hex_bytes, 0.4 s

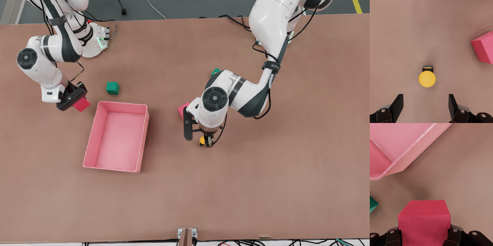R -522 943 446, 1 100 1, -73 1 -69, 57. L 72 899 266, 0 100 1, -4 -1 100, 70. Camera 1054, -2 94 33, 100 2 0

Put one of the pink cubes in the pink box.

9958555BC7FA7FA66ECF85B284E6A180080080035C
